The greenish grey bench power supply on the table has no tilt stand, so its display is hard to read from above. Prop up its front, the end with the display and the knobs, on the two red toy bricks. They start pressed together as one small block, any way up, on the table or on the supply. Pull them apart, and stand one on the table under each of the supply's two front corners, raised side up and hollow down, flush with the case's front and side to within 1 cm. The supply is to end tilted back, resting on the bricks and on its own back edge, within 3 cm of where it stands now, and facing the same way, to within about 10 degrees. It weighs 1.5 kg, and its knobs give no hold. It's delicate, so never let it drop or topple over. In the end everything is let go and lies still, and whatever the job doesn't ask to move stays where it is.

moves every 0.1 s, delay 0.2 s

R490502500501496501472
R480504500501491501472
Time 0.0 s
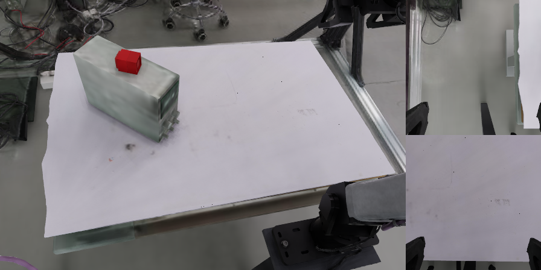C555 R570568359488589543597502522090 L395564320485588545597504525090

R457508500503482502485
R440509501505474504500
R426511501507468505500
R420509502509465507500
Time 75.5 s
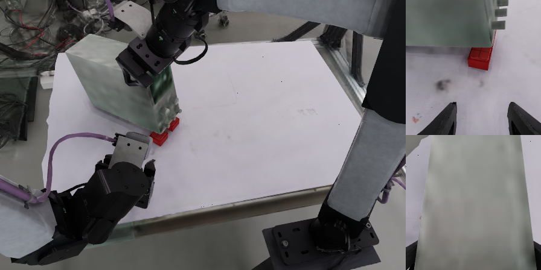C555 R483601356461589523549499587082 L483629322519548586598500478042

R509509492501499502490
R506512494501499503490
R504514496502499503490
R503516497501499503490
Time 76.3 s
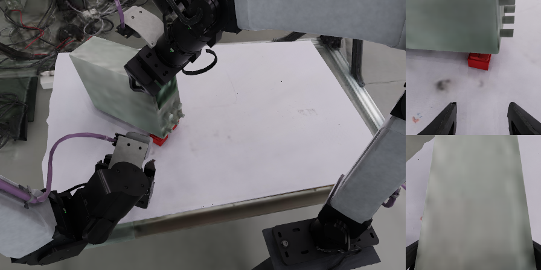C555 R485602354455585527550499587082 L483629322519548586598500478042

R505521497
R506521496
R507520496498499497490
R507520496498499497490
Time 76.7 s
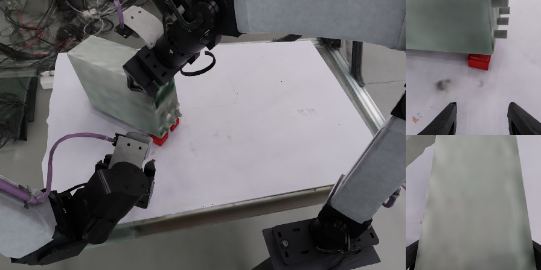C555 R484602354453584528549499587082 L483629322519548586598500478042

R508520496498499497490
R508520496498500496490
R508519496498500496490
R507518496497500495490
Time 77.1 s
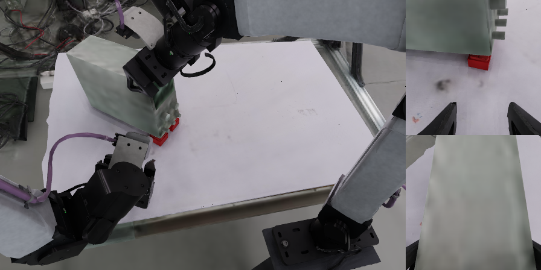C555 R483603354451583528549499587082 L483629322519548586598500478042

R508517496497500495490
R508516496497500494490
R508515496497500494490
R508515495497500494490
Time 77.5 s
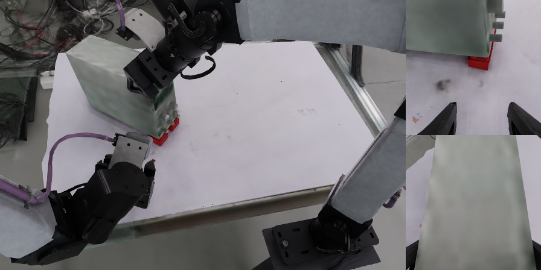C555 R483603354450582529549499587082 L483629322519548586598500478042

R508515496497500494490
R508514496497500494490
R508514496497500494490
R507514496497500494490
R507514495497500494490
R507513495497500495490
R507513495496500495490
R506513495497500495490
R505511496497500496490
R503508497498500497490
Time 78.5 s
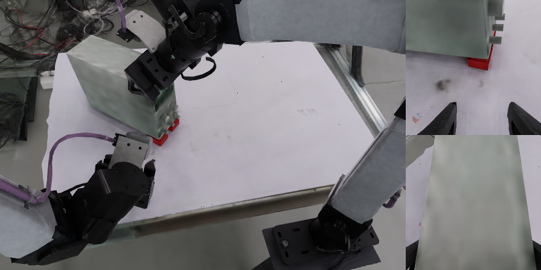C555 R484604354451582528549499587082 L483629322519548586598500478042

R503508497498500497490
R503508497498500497490
R503508497498500497490
R503508498498500497490
R503507498498500497490
R503507498498500497490
R503507498498500497514
R503507498498500497509
R503507498498500498508
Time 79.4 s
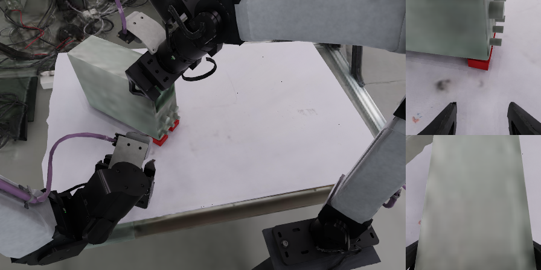C555 R484605354452583528549499587082 L483629322519548586598500478042

R498495500
R494485503503500506500
R494484503503500506500
R494481503503500506500
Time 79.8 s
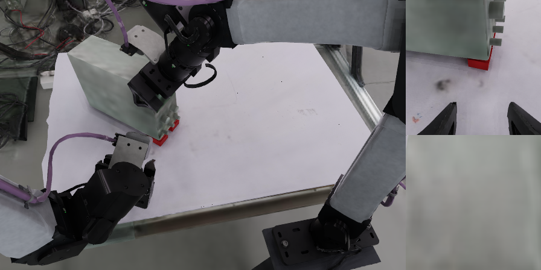C555 R487611352458588524549499587090 L483629322519548586598500478042

R494478503503500506500
R494472503503501505500
R493467504502501504500
R492458504501501503500
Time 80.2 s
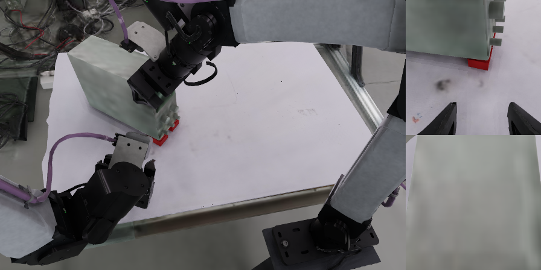C555 R486608353457587525549499587090 L483629322519548586598500478042

R494453504501501503500
R496454502
R499458500
R501467499
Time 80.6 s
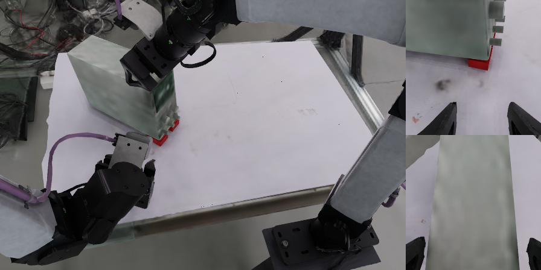C555 R483597355454584528549498587090 L483629322519548586598500478042

R501477499
R503493497497501497500
R502501497497501497500
R501503499497501498500
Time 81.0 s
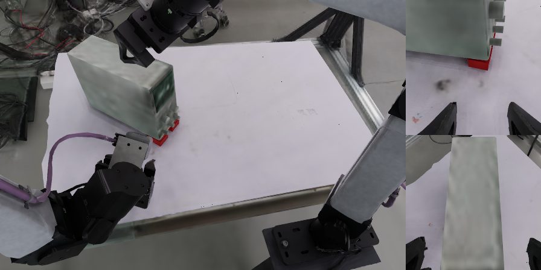C555 R483586356452583529549498587090 L483629322519548586598500478042

R499502500
R498501501
R497500502
R497500502
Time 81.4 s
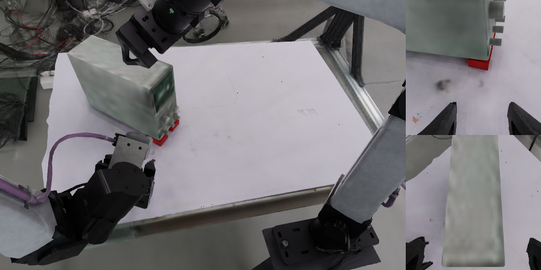C555 R484586355454584527549498587090 L483629322519548586598500478042

R498501502
R499502500
hold
hold
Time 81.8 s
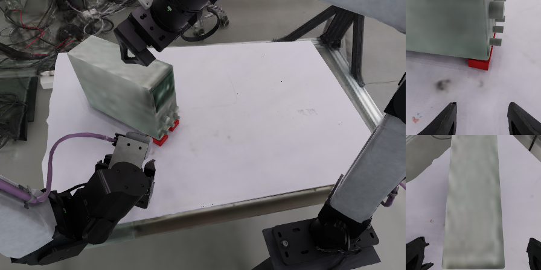C555 R483586355454585527549499587090 L483629322519548586598500478042

hold
hold
hold
hold
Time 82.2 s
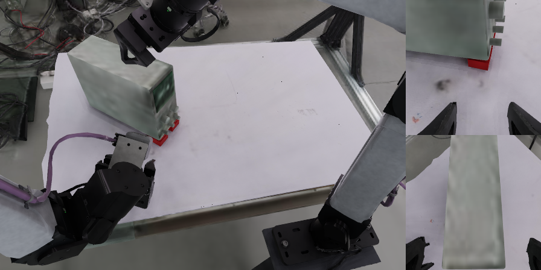C555 R483586355454585527550499587090 L483629322519548586598500478042

hold
hold
hold
hold
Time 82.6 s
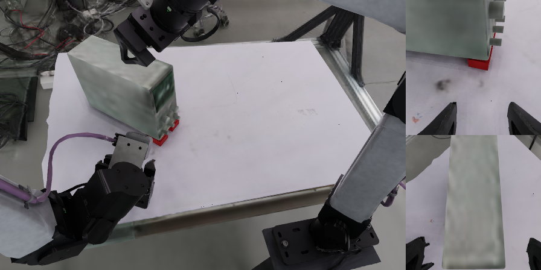C555 R483586355454585527550499587090 L483629322519548586598500478042

hold
hold
hold
hold
